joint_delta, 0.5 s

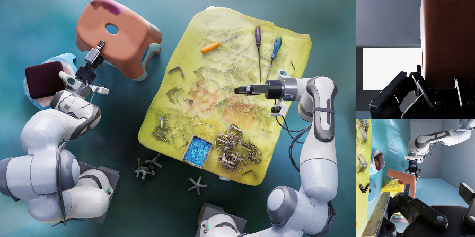R joints -28 45 26 -89 58 79 -39, 582 -123 276, -34 94 0, 0 0 100, 88. L joints 18 12 7 -149 -144 104 78, 586 420 213, 98 -18 0, 0 0 -100, 46. Camera 410 51 1592, 0 0 -100, 33 -94 0

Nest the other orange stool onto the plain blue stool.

R498497500495501502498499 L511681497563462402559460
